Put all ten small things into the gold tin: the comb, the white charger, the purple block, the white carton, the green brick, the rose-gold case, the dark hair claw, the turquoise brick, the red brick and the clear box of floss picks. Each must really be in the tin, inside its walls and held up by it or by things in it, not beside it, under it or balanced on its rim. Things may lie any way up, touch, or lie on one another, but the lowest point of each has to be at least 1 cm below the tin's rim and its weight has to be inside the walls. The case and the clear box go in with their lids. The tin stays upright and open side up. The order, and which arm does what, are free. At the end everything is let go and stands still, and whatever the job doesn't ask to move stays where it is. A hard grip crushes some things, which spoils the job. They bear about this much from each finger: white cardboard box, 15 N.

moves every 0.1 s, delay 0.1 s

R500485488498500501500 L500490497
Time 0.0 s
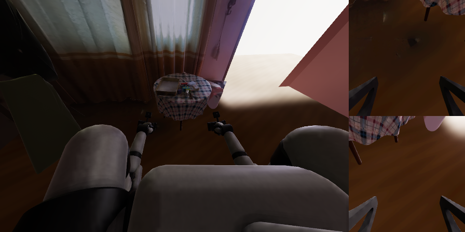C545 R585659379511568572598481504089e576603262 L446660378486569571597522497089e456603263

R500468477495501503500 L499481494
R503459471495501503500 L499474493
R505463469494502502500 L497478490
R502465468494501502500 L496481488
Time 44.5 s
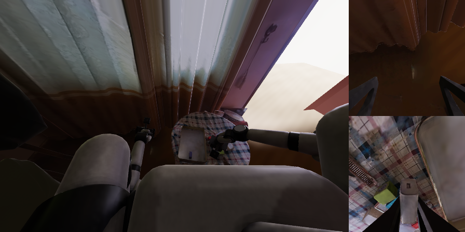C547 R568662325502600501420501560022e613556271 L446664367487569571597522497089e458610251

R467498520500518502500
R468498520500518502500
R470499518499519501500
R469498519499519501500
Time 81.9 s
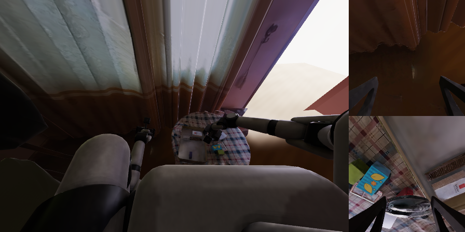C547 R566660344500600502423499564064e605556282 L446664367487569571597522497089e458610251

R489500493498519500500
R488500492498519500500
R487499494499518501500
R485499494499518501500
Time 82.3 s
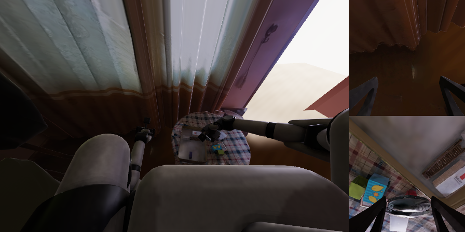C547 R564660344501600502444499583064e605558281 L446664367487569571597522497089e458610251

R485500494498519501500
R483499494499518501500
R483499494499518501500
R484498496499518502500
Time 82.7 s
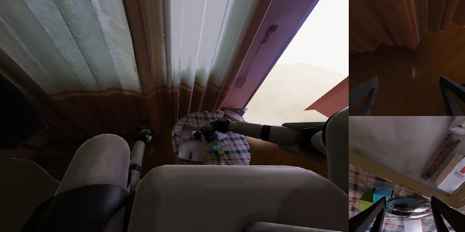C547 R560660343502600501469499595064e604562281 L446664367487569571597522497089e458610251

R483498497499518502500
R484497498500519501500
R482497497500519502500
R482497498501518502500
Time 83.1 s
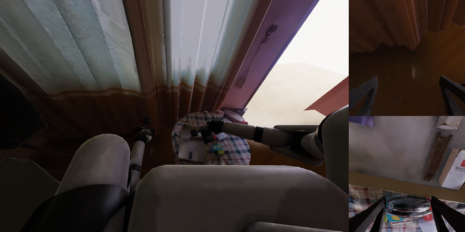C547 R556660341502600499496501600064e601566282 L446664367487569571597522497089e458610251

R483498498500518502500
R487508498500511502500
R491518499500503502500
R497523498
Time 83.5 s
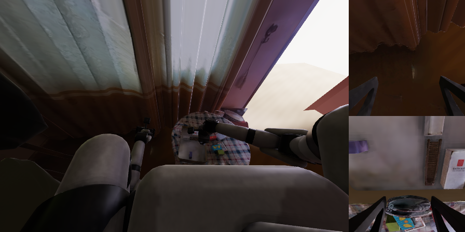C547 R550663341499600500516500599064e597573282 L446664367487569571597522497089e458610251

R500520499
R499514502
R496506503
R496505502
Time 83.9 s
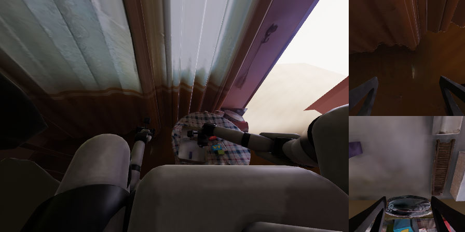C547 R551670340500600499517501599064e595576282 L446664367487569571597522497089e458610251

R498505502
R499507502
R499507501
R498506502
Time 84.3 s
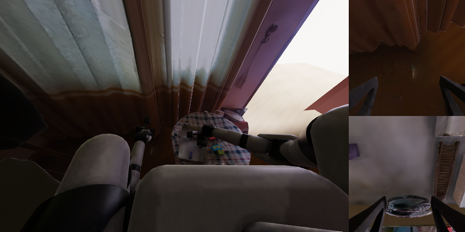C547 R551673340500600499517501599064e594578282 L446664367487569571597522497089e458610251

R498506502
R498504502
R498501502
R498498502
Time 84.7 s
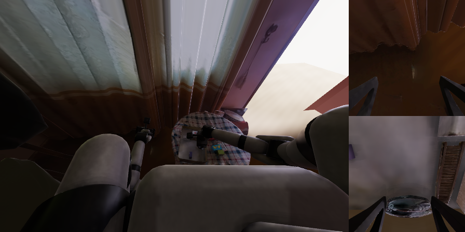C547 R551675340500600499517502599064e593579281 L446664367487569571597522497089e458610251

R498498502
R499498502
R499498502
R499498502
R499498501
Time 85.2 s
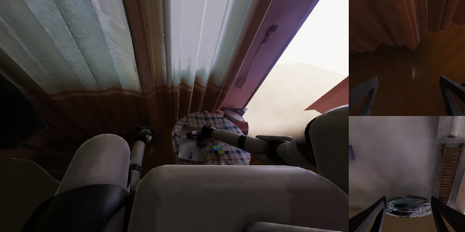C547 R551675340499600499516501599064e593580281 L446664367487569571597522497089e458610251

hold
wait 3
R500499500500500500514
R500499500500500500512
R500498500501500500508
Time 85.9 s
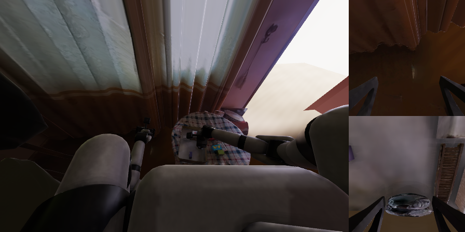C547 R551675341499600499516501599071e593579281 L446664367487569571597522497089e458610251

R500497500
R499481499
R500464499
R507470499499493499508
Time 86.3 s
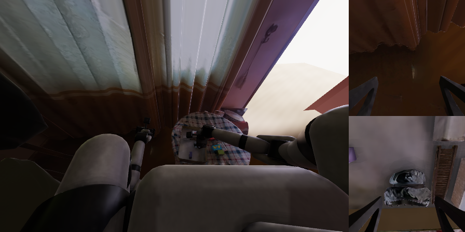C547 R550671341499600501516499599075e594578281 L446664367487569571597522497089e458610251

R514486498499485499508
R517498494499481499505
R518501491498481499500
R516499494498481499500
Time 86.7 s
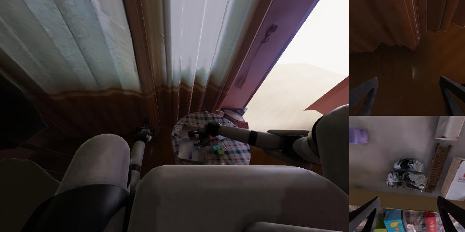C547 R553666340498600501495499600082e600570281 L446664367487569571597522497089e458610251

R516497498500482498500
R518499496500482498500
R518501493499481498500
R519501495499481498500
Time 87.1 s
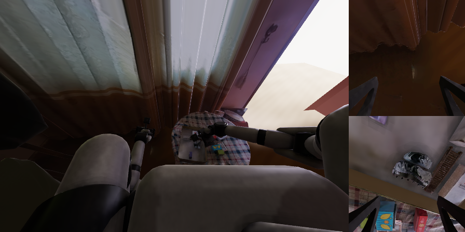C547 R557665339497600501465498593082e604565280 L446664367487569571597522497089e458610251

R518500496499482498500
R517500496499482498500
R517500496499481499500
R517500496499481499500
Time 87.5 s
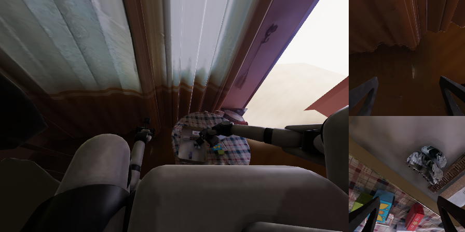C547 R562665338498600500440499580082e606561280 L446664367487569571597522497089e458610251

R518500497500482499500
R517500497500482499500
R516500496500481499500
R516500496500481498500
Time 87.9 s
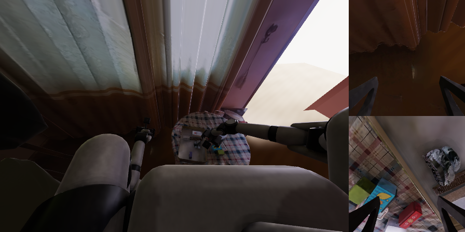C547 R566665337498600500423499564082e607558280 L446664367487569571597522497089e458610251

R515500497500482499500
R515500497500482499500
R515499497500481499500
R513498498500481499500
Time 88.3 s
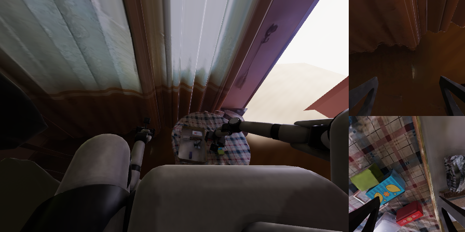C547 R572666336500600500409500541082e607557280 L446664367487569571597522497089e458610251

R512499499500481500500
R511499499500481500500
R512499498500482500500
R511498500500483500500
